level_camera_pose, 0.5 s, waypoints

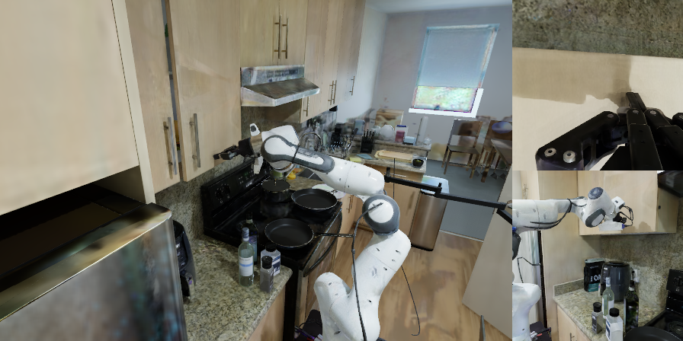R -166 385 1111, -93 34 14, -15 1 -99, 0. Camera 1021, 0 37 93, 100 0 0
R459596528407534514485501401000

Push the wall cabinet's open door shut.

R456597531408534518480500402000
